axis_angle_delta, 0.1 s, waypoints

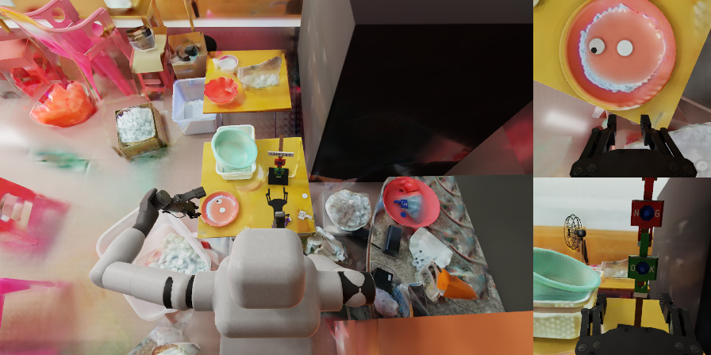R 476 -54 191, 96 5 26, 3 -100 7, 63. L 406 322 126, 18 -38 -91, -91 -41 -1, 29. Camera -83 4 1414, 46 -1 -89, -2 -100 0

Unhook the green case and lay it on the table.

right position: 1.1 -0.5 0.7; rotation: 0.56 0.03 -0.83 7.8; gripper: 6.4
left position: 0.0 0.0 0.0; rotation: 0.91 -0.24 0.35 0.1; gripper: 3.0
